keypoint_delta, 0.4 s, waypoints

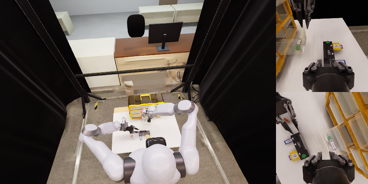R 86 1253 579, -9 99 10, 33 -7 94, 26. L -35 1316 489, 76 65 5, 7 0 -100, 27. Camera 1383, -2 78 63, 100 3 0

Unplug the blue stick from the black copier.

R490519431476494531498496509 L500500500500500496500500505
